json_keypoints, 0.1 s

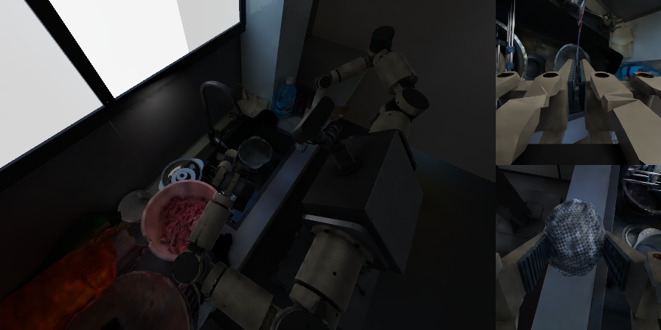R 279 -273 323, -12 60 -79, 98 21 1, 46. L 485 26 413, 37 -64 -67, 7 -71 70, 3. Camera 130 418 1132, 32 -45 -84, -82 -58 0
{"right": {"points": [294.1, -345.0, 417.7, 247.3, -279.6, 322.7, 311.5, -265.9, 323.2]}, "left": {"points": [439.7, 102.8, 494.0, 485.4, 18.3, 421.2, 483.8, 34.6, 404.9]}}

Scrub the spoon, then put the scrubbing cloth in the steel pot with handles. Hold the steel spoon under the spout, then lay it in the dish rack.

{"right": {"points": [294.1, -345.1, 417.6, 269.7, -274.9, 322.9, 289.3, -270.7, 323.0]}, "left": {"points": [424.1, 39.5, 485.5, 470.9, -44.3, 412.7, 470.5, -30.0, 398.8]}}
